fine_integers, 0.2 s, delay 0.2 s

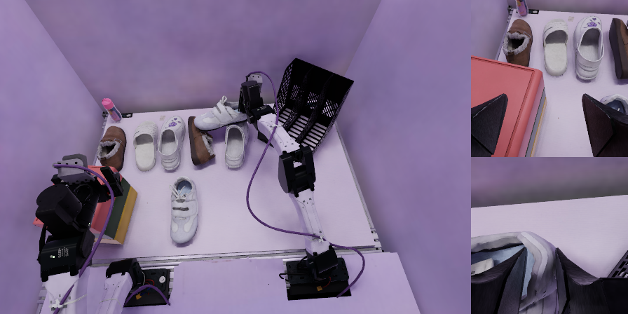R 660 -111 142, 89 7 -45, 0 -99 -17, 30. L 244 334 312, 96 13 -24, 13 -99 -1, 82. Camera -100 -49 924, 53 0 -85, -5 -100 -3
65976,-11092,14175,-25560,1331,-15646,3011,24406,33447,31244,-24013,-1409,-18813,8240

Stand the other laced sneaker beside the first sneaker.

65647,-12710,17578,-25749,1330,-15619,0,24405,33447,31227,-24016,-1410,-18810,8240
